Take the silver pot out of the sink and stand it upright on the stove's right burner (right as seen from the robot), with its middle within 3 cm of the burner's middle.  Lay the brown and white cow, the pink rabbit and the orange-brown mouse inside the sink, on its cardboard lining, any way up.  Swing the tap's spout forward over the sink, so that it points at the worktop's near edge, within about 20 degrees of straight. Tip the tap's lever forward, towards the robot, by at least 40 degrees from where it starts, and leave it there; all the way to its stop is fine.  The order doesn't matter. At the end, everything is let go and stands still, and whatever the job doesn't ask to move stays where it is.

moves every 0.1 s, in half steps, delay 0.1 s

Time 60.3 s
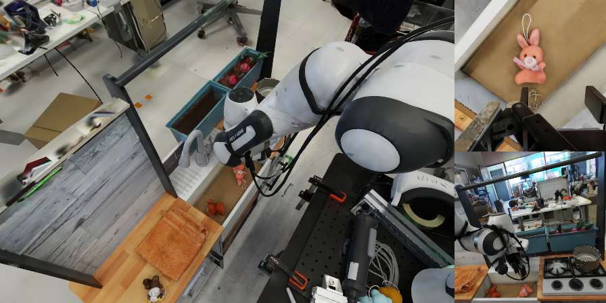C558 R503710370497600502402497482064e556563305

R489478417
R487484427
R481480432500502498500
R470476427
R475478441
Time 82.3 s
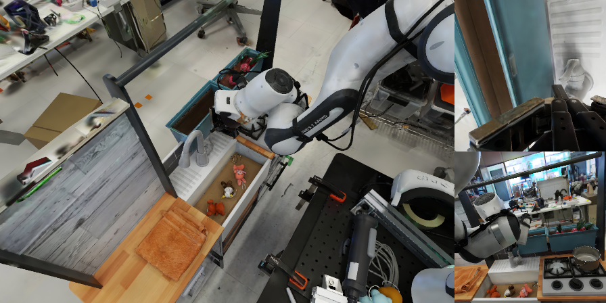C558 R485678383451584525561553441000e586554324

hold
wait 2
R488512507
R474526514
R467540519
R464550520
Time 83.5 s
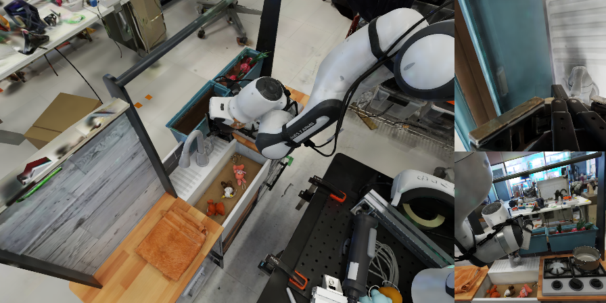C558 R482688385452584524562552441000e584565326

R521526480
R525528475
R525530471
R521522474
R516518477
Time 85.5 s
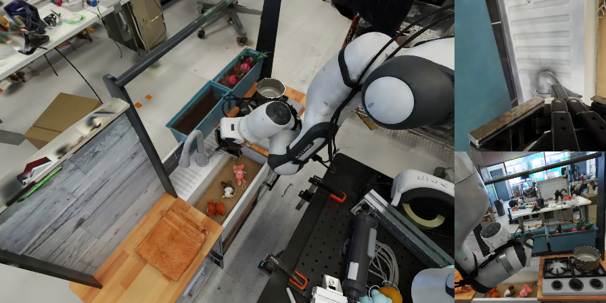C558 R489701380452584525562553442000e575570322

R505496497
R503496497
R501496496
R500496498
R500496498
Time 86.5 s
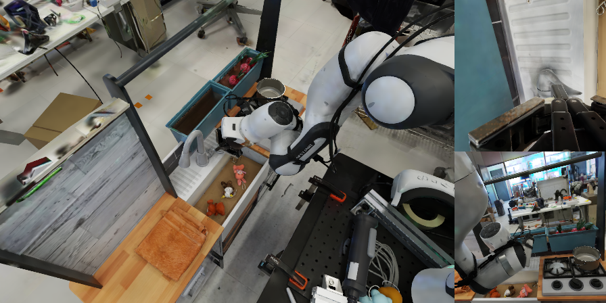C558 R489701379451583525561554441000e575568322

hold
R509486496496508499500
R516470492494514501500
R527442482487524501500
R533416473485532503500
R527396465481538504500
R520386460480542506500
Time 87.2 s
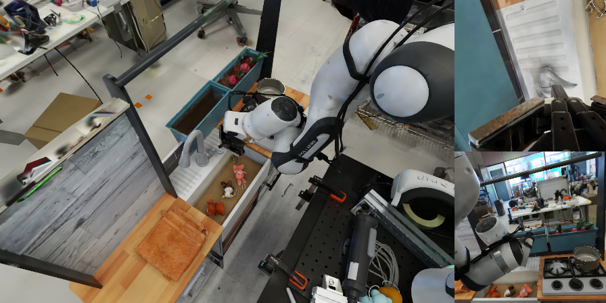C558 R492696379452584526554551433000e574563320

R507380454478544505500
R499382452477544503500
R493384451475544500500
R489386452475544500500
R482392455477544501500
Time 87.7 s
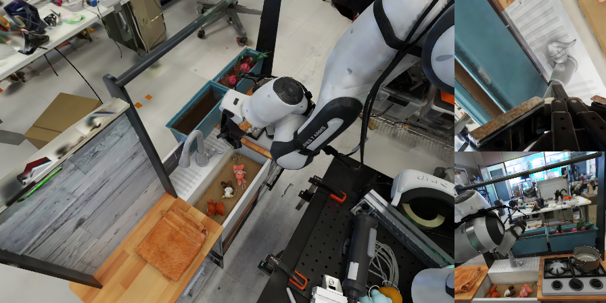C558 R491672373456585528527543414000e575540311

R477400458477544503500
R459420463481534502500
R440438469486524499500
R437456479490514498500
R423476488494508499500
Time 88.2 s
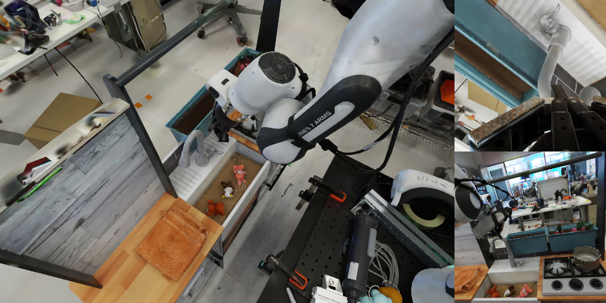C558 R486656367460587528506533406000e578528302

R408488498
R400498507
R394516512
R399532517
R419536522
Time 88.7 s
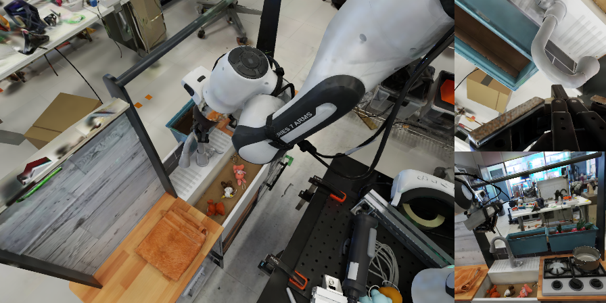C558 R473651362462588527503530405000e574527299

R438546528
R451550531
R460548531
R462542528
R465536525
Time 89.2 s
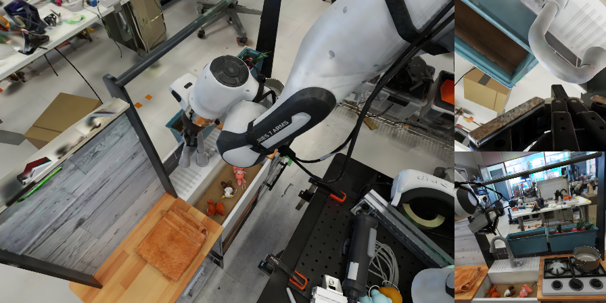C558 R465658363462589526503530405000e568535301

R468532523
R470530522
R471530520
R471530520
R471526518
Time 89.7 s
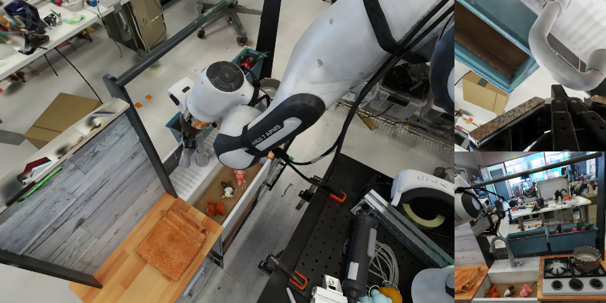C558 R464661364462589526503530405000e566539302

R473522518
R475516517
R478512515
R478510515
R480510516
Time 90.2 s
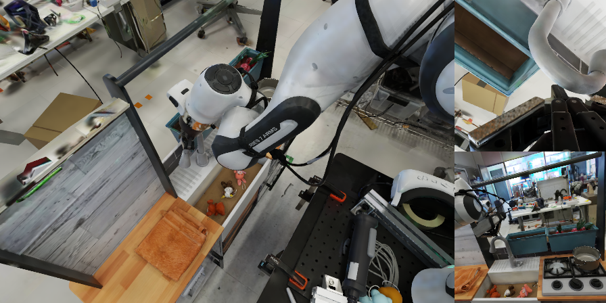C558 R463663365462589526503530405000e565541303

R480510514
R485508511
R492504508
R497500505
hold
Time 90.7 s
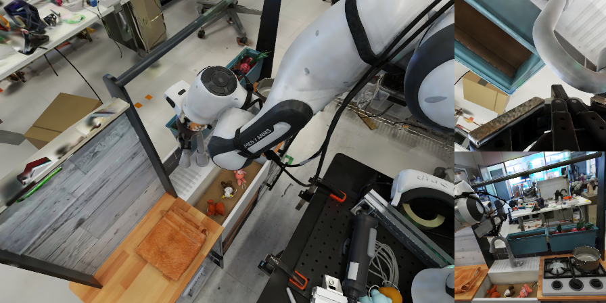C558 R460665367461588527503530405000e563544304

R504496499
R505496497
R505498497
R505498497
R505498497
R505498497
R505498497
R505498497
R505498497
R505498497
R505498497
R505498497
R505498497
R503496497
R502496499
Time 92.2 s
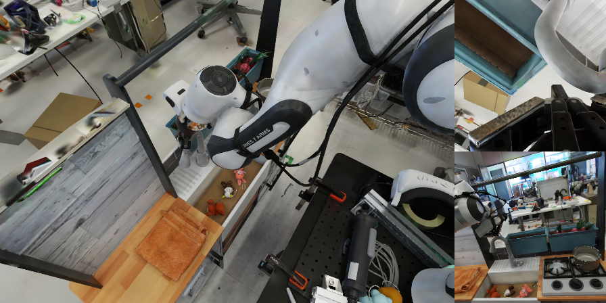C558 R460665367462588527503530405000e563544304

hold
hold
hold
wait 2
R512502484
R526502469
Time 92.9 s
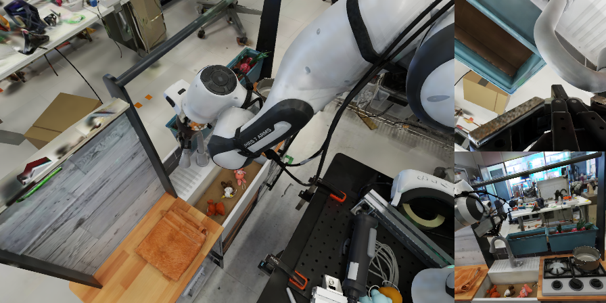C558 R460665366462588527503530405000e564543303

R541502456
R551496451
R563494453
R568494459
R555492470
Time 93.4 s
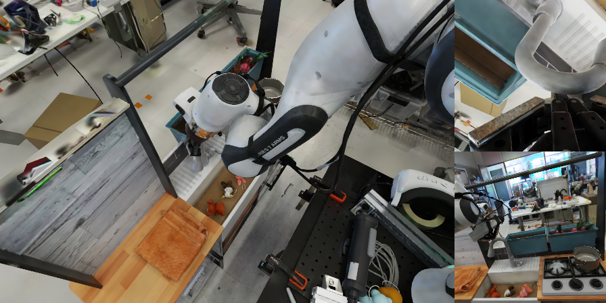C558 R467666361463589527504530405000e564538301

R548492481
R542492489
R536492494
R530492497
R523494499
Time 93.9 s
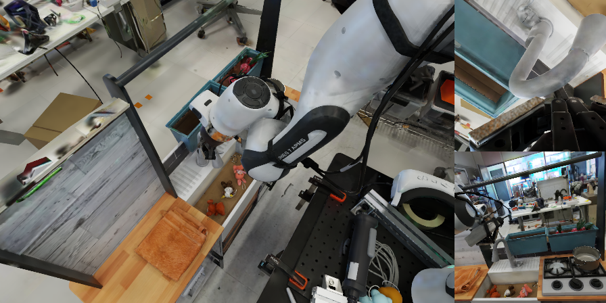C558 R478666358464589527504530405000e567533299

R518494502501500506500
R515494506501500506500
R513494507501500506500
R513492507501500506500
R509492506501500506500
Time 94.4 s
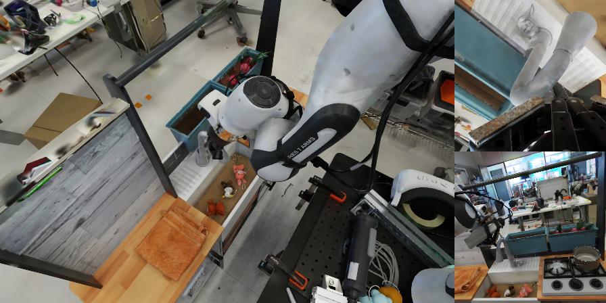C558 R483666358464589527503530405000e569531299

R503492505501500506500
R497492503501498506500
R491492502501498506500
R489494502501498506500
R489494502501498506500
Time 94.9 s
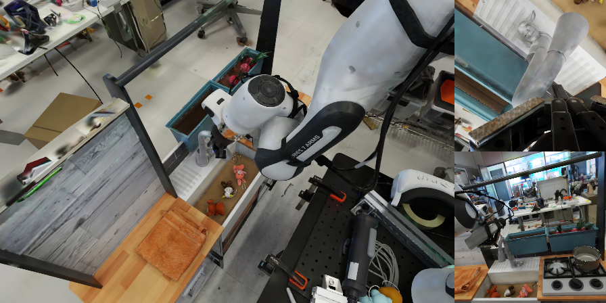C558 R485666359465590527503530405000e570530299

R489494502501498506500
R489496502501498506500
R492498500
R494500499
R496502499
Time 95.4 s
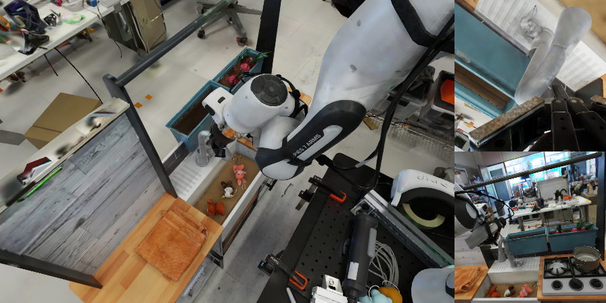C558 R484664359462588527502530405000e571530299

R496504499
R498504500
R500504502
R500504502
R500504502
R500504502
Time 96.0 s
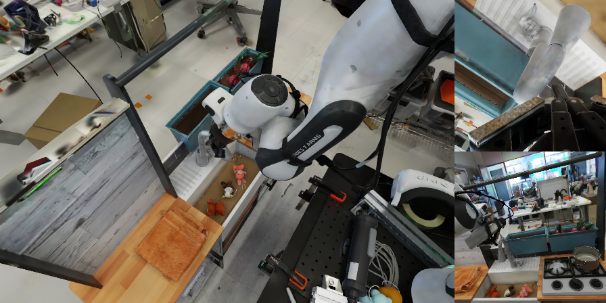C558 R484664359462588527503530405000e571531299

hold
hold
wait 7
R498486489
R498472475
R511452453497506497514
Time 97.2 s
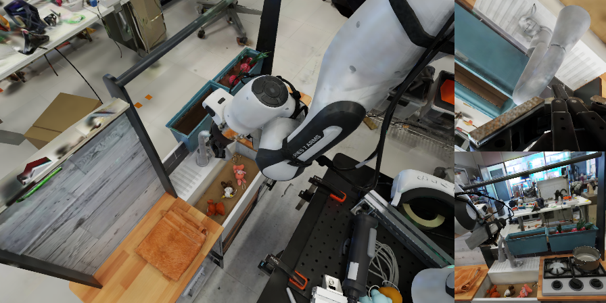C558 R484665359461588527503530405000e571530299

R524436434491512494513
R549430423482524488535
R571428418476532482525
R585430420472538479540
R595432422470540478539
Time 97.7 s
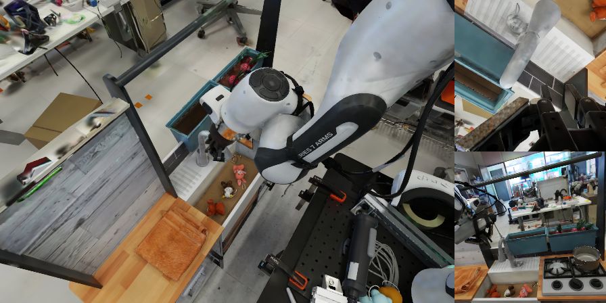C558 R485656350466591524496524403028e575523294

R596438424472538479540
R592442427474536479540
R579454437479530483538
R566462446483526486529
R551476459488518489519
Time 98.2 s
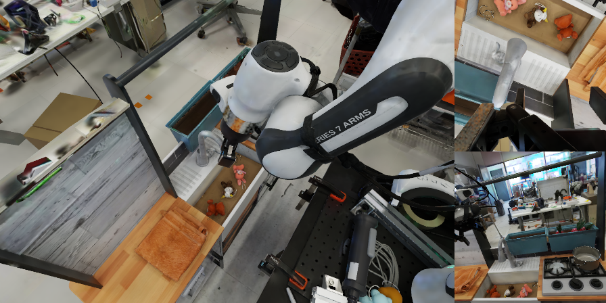C558 R496647341478596515480510403077e585512287

R538484470492512492509
R528490476494510492500
R526494479496508493500
R521494480495508495500
R521492482497508495500
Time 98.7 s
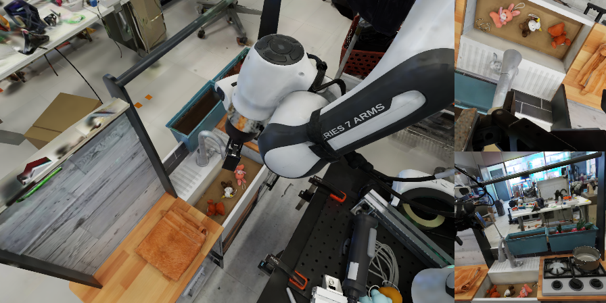C558 R499645339481597513477508403091e587510284

R518492484497506495500
R513492489
R508494494
hold
hold
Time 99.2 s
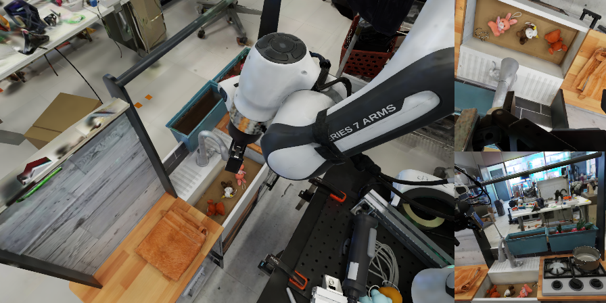C558 R502644336483598512474507404091e589508282

R498504501
R497504503
R495504503
R496504501
R496504501
R496504501
R496504501
R496504501
R496502501
R495502503
R495500503
R495500503
R495500503
R495500503
R495500503
R497500503
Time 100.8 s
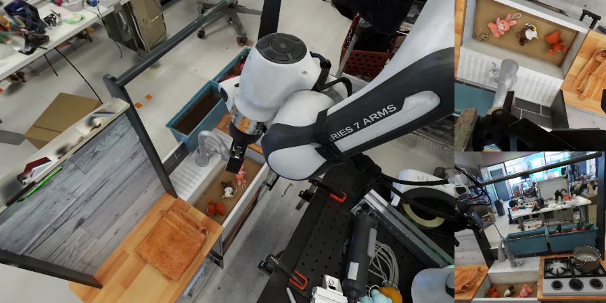C558 R502644336484598512473507404091e589508282

hold
hold
hold
hold
hold
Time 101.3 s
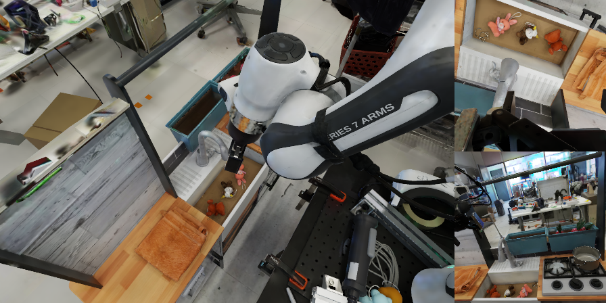C558 R502644337484598511473507404091e589509282

hold
hold
hold
hold
hold
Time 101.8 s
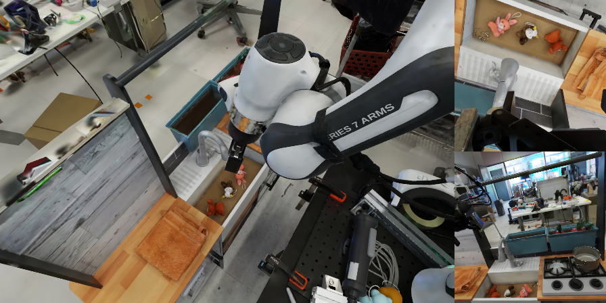C558 R502644337484598511473507404091e589509282

hold
hold
hold
hold
hold
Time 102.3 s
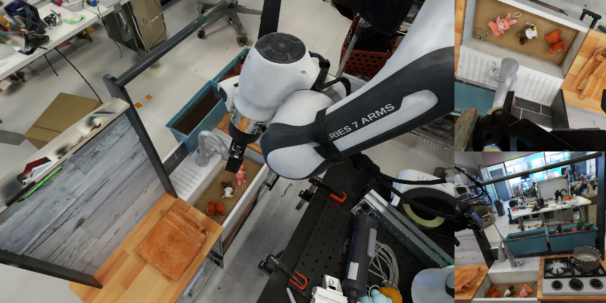C558 R502644337484598511474507404091e589509282

done
